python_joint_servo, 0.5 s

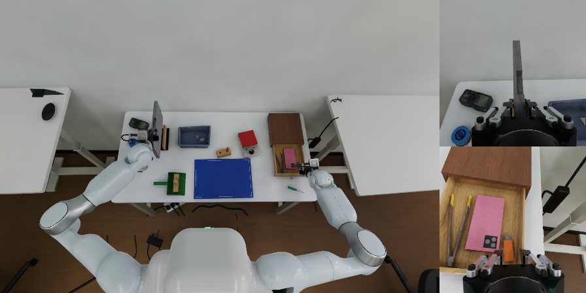R joints -16 13 -44 80 80 -30 5, 516 -559 63, 50 -9 -86, 6 -99 14, 30. L joints -6 -35 49 -96 -102 25 -46, 679 270 243, 76 2 -65, -1 -100 -3, 18. Camera 77 -47 1375, 40 -2 -91, -3 -100 2
right.servo_j([-0.284, 0.235, -0.763, 1.397, 1.390, -0.517, 0.084])
right.gripper.move(0.030)
left.servo_j([-0.105, -0.616, 0.858, -1.677, -1.773, 0.429, -0.798])
left.gripper.move(0.018)

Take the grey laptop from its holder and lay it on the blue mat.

right.gripper.move(0.029)
left.servo_j([-0.019, -0.501, 1.007, -2.079, -1.337, 0.314, -0.865])
left.gripper.move(0.000)
